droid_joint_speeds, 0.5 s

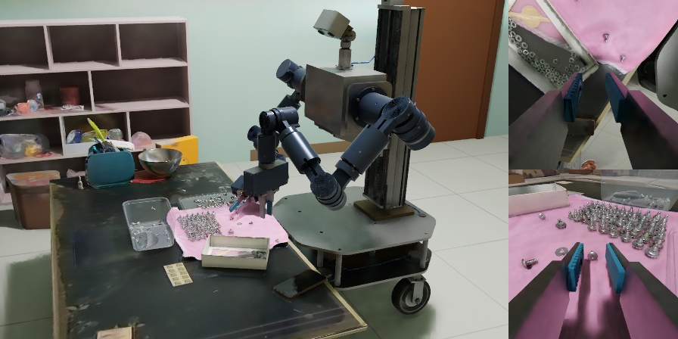R joints 124 -75 -11 93 -41 -57 -85, 398 -47 28, 78 50 -39, 54 -84 -1, 24. L joints -135 -87 149 -106 -47 121 -12, 384 228 132, 0 0 -100, -91 -42 0, 25. Camera 958 1674 848, -33 -88 -34, -94 35 0

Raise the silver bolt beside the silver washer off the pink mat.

[-0.03, 0.02, -0.08, -0.16, -0.34, 0.03, 0.33, 0.74, -0.02, 0.02, 0.03, 0.00, -0.03, -0.03, -0.02, 0.73]
